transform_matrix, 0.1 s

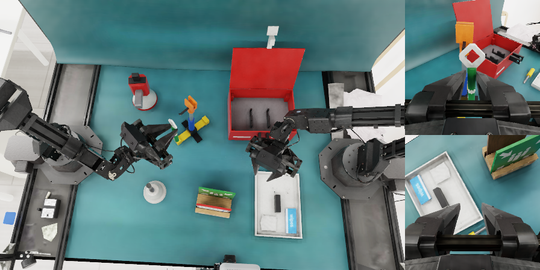R -56 -160 127, -52 20 -83, 50 86 -10, 34. L 47 112 192, 68 -71 -20, -72 -69 4, 11. Camera -254 9 988, 34 2 -94, 5 -100 0
right matrix: -0.697 0.495 -0.519 -0.056 0.462 0.863 0.203 -0.160 0.548 -0.099 -0.830 0.127; gripper: 0.034
left matrix: 0.162 -0.719 0.676 0.047 -0.119 -0.694 -0.710 0.112 0.980 0.035 -0.198 0.192; gripper: 0.011

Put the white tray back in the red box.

right matrix: -0.917 0.275 -0.291 -0.090 0.277 0.960 0.033 -0.197 0.288 -0.050 -0.956 0.105
left matrix: 0.129 -0.708 0.694 0.063 -0.134 -0.706 -0.695 0.113 0.982 -0.003 -0.186 0.181; gripper: 0.000
